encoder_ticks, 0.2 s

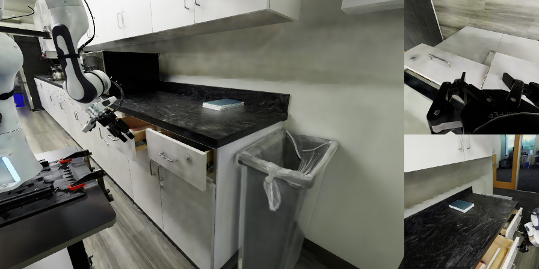R joints 37 22 -10 -148 -103 150 118, 402 124 -88, 51 -34 -79, -6 90 -43, 88. Camera 87 -737 248, 63 70 -34, 74 -67 1
2472,2298,1937,367,873,3754,3389,88

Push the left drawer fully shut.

2450,2376,1933,469,796,3742,3453,88
